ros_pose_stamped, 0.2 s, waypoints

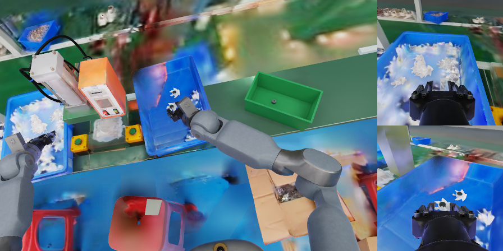R 712 78 45, 68 43 -60, 54 -84 2, 40. L 695 623 51, 73 12 -67, 16 -99 -1, 41. Camera 152 -35 972, 44 5 -90, -15 -98 -13
right_pose: {position: {x: 0.7124, y: 0.0778, z: 0.0449}, orientation: {x: -0.856, y: -0.255, z: -0.432, w: 0.120}}
right_gripper: {position: 0.0397}
left_pose: {position: {x: 0.6945, y: 0.6229, z: 0.0514}, orientation: {x: -0.911, y: -0.073, z: -0.404, w: 0.035}}
left_gripper: {position: 0.0413}

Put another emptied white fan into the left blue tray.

right_pose: {position: {x: 0.7075, y: 0.0376, z: 0.0907}, orientation: {x: -0.831, y: -0.312, z: -0.451, w: 0.088}}
right_gripper: {position: 0.0000}
left_pose: {position: {x: 0.6773, y: 0.5912, z: 0.0997}, orientation: {x: -0.908, y: -0.029, z: -0.417, w: 0.015}}
left_gripper: {position: 0.0420}
